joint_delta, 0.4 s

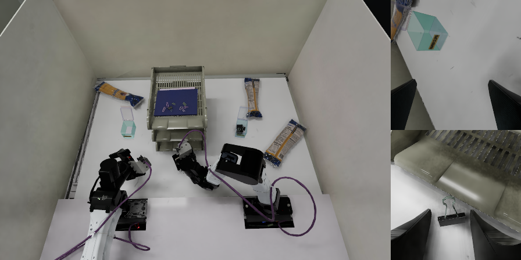R joints 69 119 39 56 37 14, 245 68 18, 82 47 -32, 50 -87 0, 46. L joints -6 0 5 -32 8 62, 208 294 89, 86 -22 -46, -51 -42 -75, 85. Camera -169 -6 968, 50 0 -86, -2 -100 -1

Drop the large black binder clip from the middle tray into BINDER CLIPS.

R501507507490506503457
